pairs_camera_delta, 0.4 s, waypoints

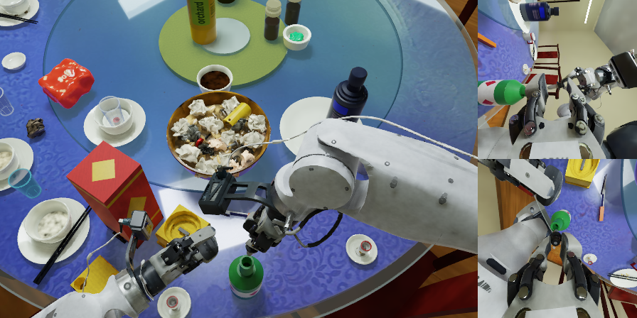R 26 143 661, -36 56 74, 33 -67 67, 16. L -51 138 687, 79 -52 31, 0 -52 -86, 37. Camera 900, 0 -52 -85

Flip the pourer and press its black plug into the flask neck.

R: position x=+14 y=-14 z=+13 rotation rx=-12.2 ry=-5.7 rz=+11.9 grip=-16 | L: position x=-1 y=+0 z=+0 rotation rx=+0.0 ry=-0.1 rz=+0.0 grip=+1
